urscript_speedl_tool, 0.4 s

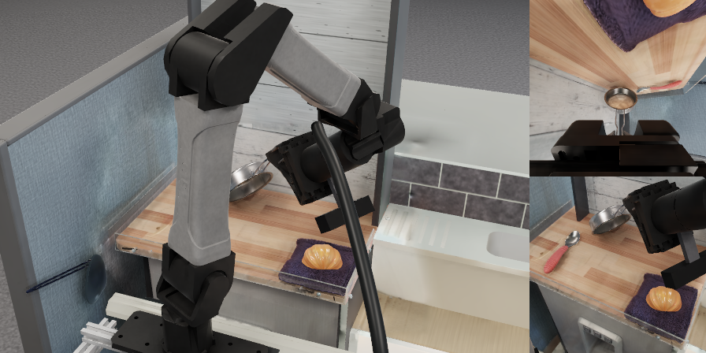R 17 516 1002, -49 62 61, -79 -1 -62, 13. Camera 647, 0 49 87, 100 0 0

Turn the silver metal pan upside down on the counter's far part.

speedl(in_tool([0.152, -0.002, 0.045, 0.01, 0.89, 0.01]), a=5)
rq_move(220)
